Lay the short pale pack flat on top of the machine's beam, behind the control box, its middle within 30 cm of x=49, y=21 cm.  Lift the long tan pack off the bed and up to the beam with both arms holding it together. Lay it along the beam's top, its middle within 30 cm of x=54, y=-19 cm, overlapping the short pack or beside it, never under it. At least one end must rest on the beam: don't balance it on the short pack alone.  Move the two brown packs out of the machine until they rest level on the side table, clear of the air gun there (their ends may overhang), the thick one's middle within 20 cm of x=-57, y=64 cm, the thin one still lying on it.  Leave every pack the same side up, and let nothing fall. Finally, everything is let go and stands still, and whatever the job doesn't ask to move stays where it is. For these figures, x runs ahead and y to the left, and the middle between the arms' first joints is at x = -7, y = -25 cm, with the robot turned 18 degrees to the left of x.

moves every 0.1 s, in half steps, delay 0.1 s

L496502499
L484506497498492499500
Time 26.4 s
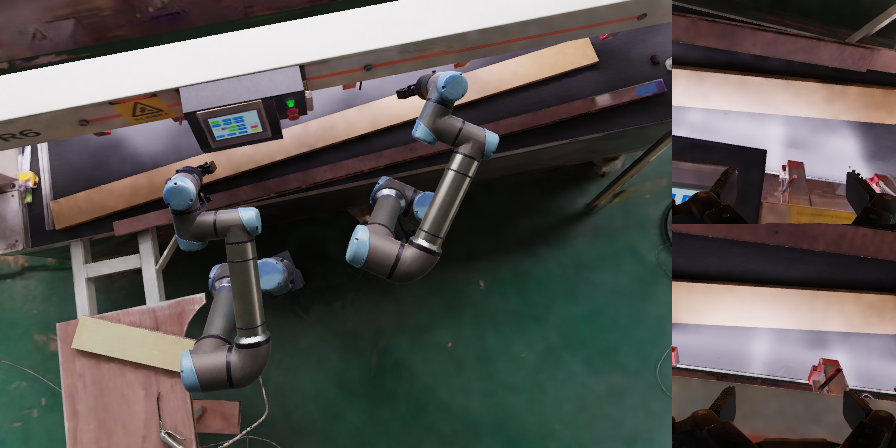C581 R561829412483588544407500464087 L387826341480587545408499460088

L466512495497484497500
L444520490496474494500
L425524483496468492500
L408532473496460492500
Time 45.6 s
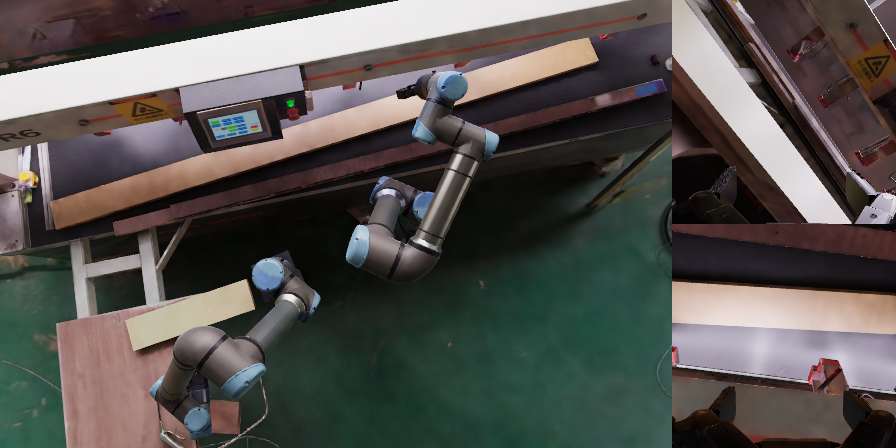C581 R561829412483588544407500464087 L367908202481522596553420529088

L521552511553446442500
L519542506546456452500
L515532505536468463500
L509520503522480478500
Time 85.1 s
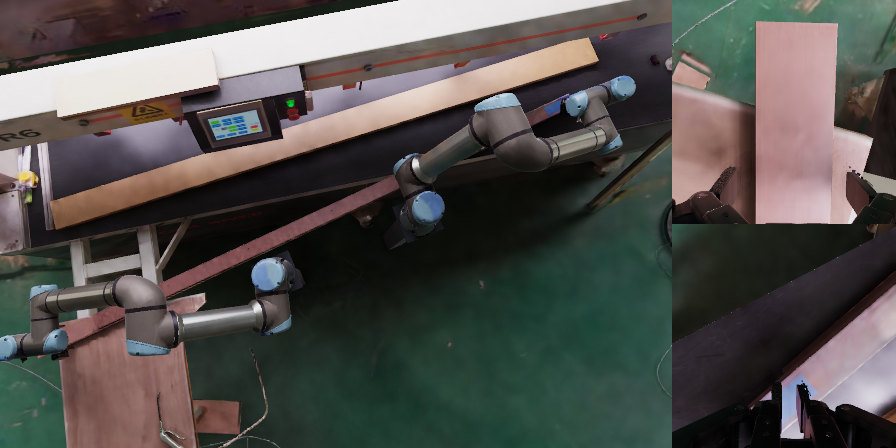C581 R726902424492599515406488531014 L241922202500600500457500590088

R572516550487550502500
R568518548487552502500
R562520548487550500500
R556522546490548499500
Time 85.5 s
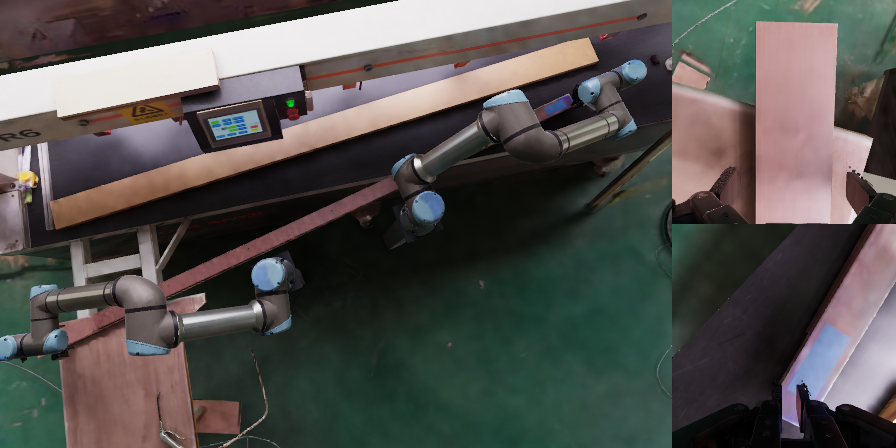C581 R739904433495599509420491560014 L241922202500600500457500590088

R550522546490544499500
R543524542490540499500
R536522537490536499500
R530522531492534497500
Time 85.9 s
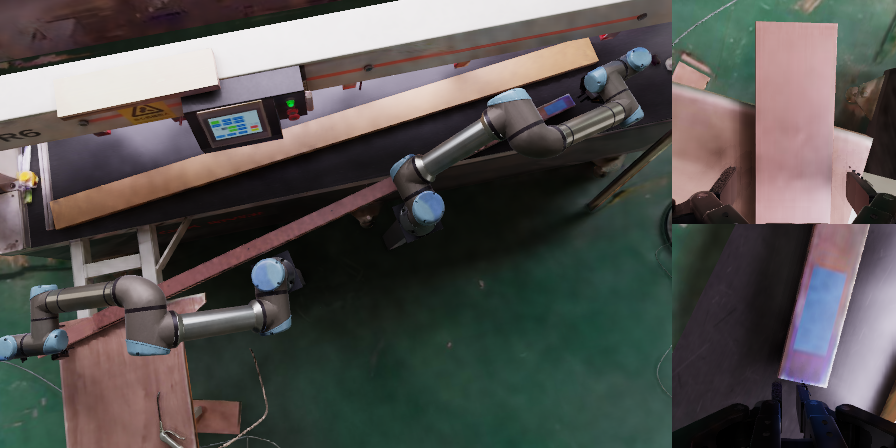C581 R748908441497600504440496580014 L241922202500600500457500590088

R525518527495530496500
R518516521497524497500
R512512515496516499500
R508508509498510499500
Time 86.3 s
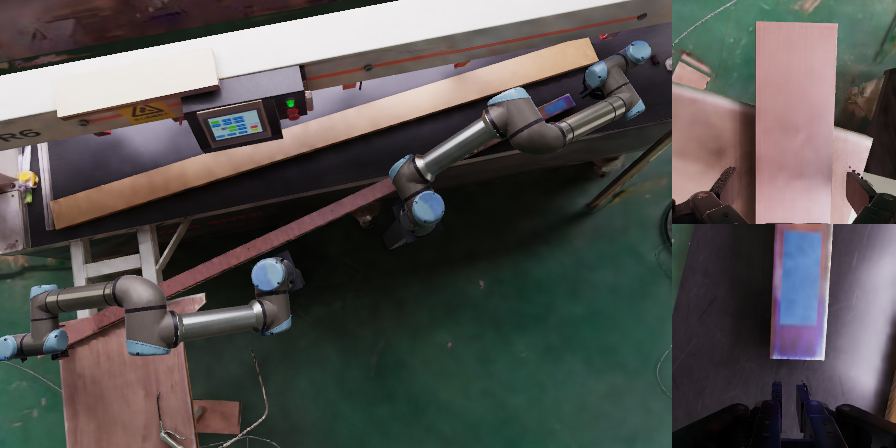C581 R752911446500600501455499589014 L241922202500600500457500590088

R503506503
R502504501
hold
hold
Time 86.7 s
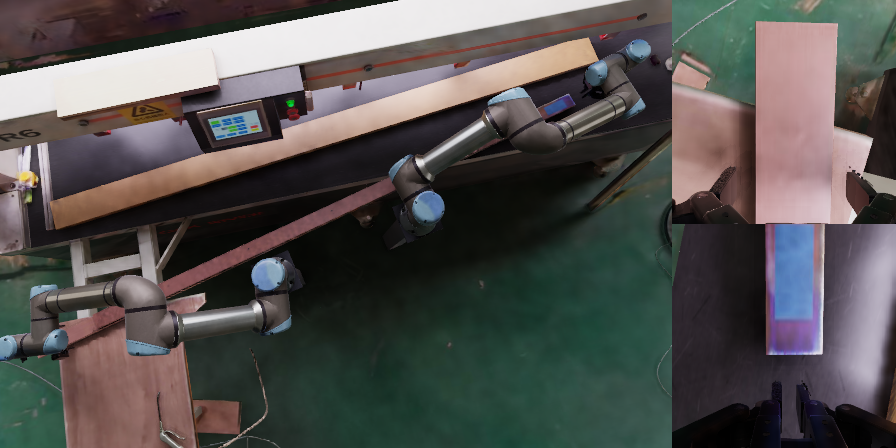C581 R753911447500600500457500590014 L241922202500600500457500590088

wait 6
R498512499 L511500506
R498522499 L519500513
R498532499 L527498520
R498522499 L514492513
R496522499 L516492514
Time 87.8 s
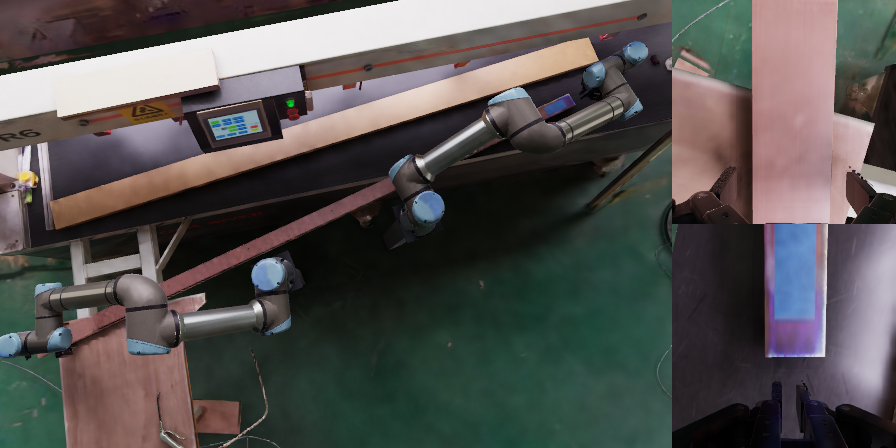C581 R752915447500600500457500590014 L244924204501600500457500590088

R496522499 L518492515
R496528499 L527492520
R498520499 L517492512
R496522499 L517492512
